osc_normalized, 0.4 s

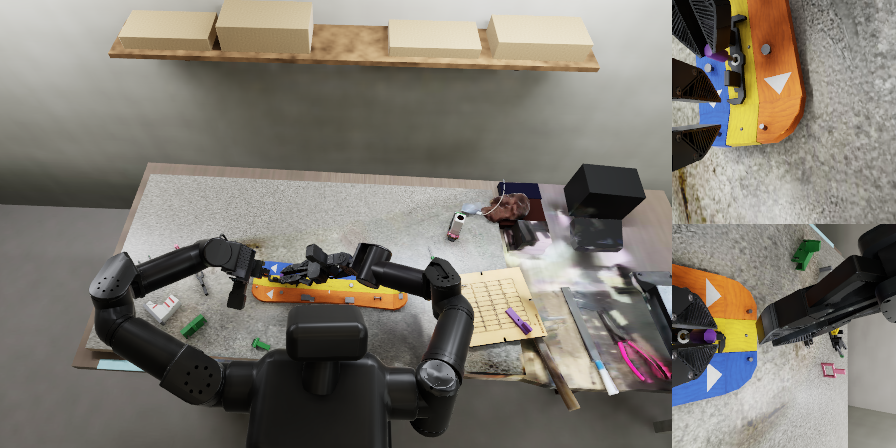R 431 166 61, 2 87 -49, 100 -3 0, 13. L 428 244 86, 32 -6 -94, 16 99 0, 20. Camera -151 -37 1344, 53 2 -85, 5 -100 0

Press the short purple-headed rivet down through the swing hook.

[-0.002, 0.000, -0.018, 0.000, 0.000, 0.000, 1.00, 0.000, 0.000, 0.000, 0.000, 0.000, 0.000, 0.62]
